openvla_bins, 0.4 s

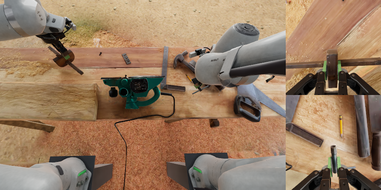R 280 -53 710, -4 39 92, 90 -38 21, 13. L -400 -207 721, 0 40 92, 71 64 -28, 25. Camera 694, 2 -40 -91

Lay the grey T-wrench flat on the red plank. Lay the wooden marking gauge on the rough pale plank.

128 129 129 128 128 128 0 128 128 129 129 129 128 1
